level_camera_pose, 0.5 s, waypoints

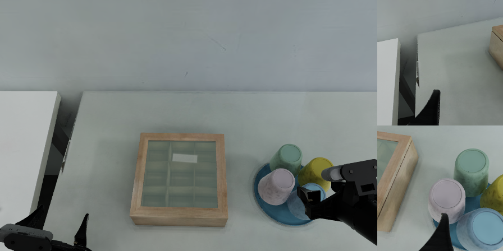R 262 564 209, -21 73 66, 97 9 21, 71. L -272 608 168, 7 37 92, 97 18 -15, 89. Camera 763, -1 84 55, 100 1 0
R565641302479573566597509521071 L432652292507537592597518485089

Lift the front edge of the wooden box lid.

R553635300461550577588544517062 L438652293517545587578547460075
